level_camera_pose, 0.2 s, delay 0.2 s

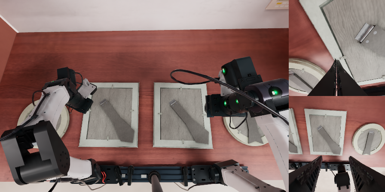R 240 562 160, 0 99 17, 100 0 1, 66. L -286 744 221, -3 100 4, 90 4 -44, 0. Camera 795, -1 94 34, 100 2 0
R560640290500599517600500501066 L429686305497600504590504456000

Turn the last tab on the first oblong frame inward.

R560640290500599517600500501067 L429684305498600507589505454000
